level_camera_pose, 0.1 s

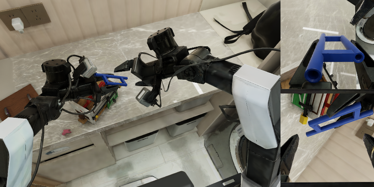R -38 485 356, -75 62 23, -64 -77 -2, 97. L -94 514 361, 83 30 46, 49 -2 -87, 48. Camera 675, 0 85 52, 100 0 0
R491621339425562523436423498097 L476628340583530546549498413048

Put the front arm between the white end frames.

R488622338425562523435425489097 L476628340583530546549498413004
